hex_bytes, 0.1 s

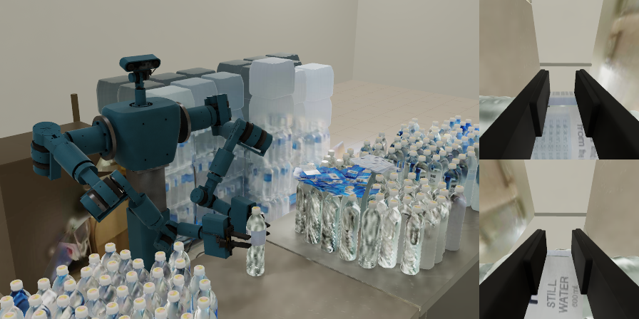R 22 843 1526, 87 -7 -48, 6 100 -5, 22. L 87 838 1601, 65 0 -76, 1 -100 1, 22. Base. Camera 984, 0 34 94, 100 0 0

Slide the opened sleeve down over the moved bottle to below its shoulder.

82680F7F57FB7FF80BAAE8247EC7EA800800800AA6800800800
